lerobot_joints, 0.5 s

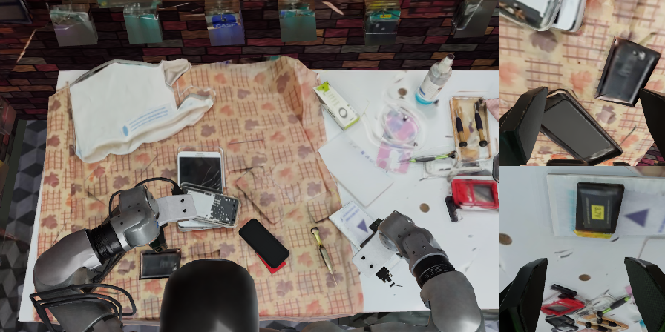R joints -73 -104 81 -10 -16 -18 56, 224 -330 100, 14 -22 -97, 80 60 -2, 57. L joints -88 60 -72 -17 -21 77 -65, 269 144 88, -1 -5 -100, -97 -23 2, 73. Camera -5 -28 1027, 40 -2 -92, -4 -100 0
{"right_j1.pos": -72.5, "right_j2.pos": -104.1, "right_j3.pos": 81.0, "right_j4.pos": -9.8, "right_j5.pos": -15.9, "right_j6.pos": -18.0, "right_j7.pos": 55.7, "right_grip.pos": 70, "left_j1.pos": -88.2, "left_j2.pos": 60.2, "left_j3.pos": -72.0, "left_j4.pos": -16.5, "left_j5.pos": -20.9, "left_j6.pos": 77.2, "left_j7.pos": -65.4, "left_grip.pos": 89}

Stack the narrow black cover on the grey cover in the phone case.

{"right_j1.pos": -72.5, "right_j2.pos": -104.1, "right_j3.pos": 81.0, "right_j4.pos": -9.8, "right_j5.pos": -15.9, "right_j6.pos": -18.0, "right_j7.pos": 55.7, "right_grip.pos": 69, "left_j1.pos": -99.5, "left_j2.pos": 31.4, "left_j3.pos": -82.9, "left_j4.pos": -5.3, "left_j5.pos": -13.6, "left_j6.pos": 56.8, "left_j7.pos": -72.1, "left_grip.pos": 90}
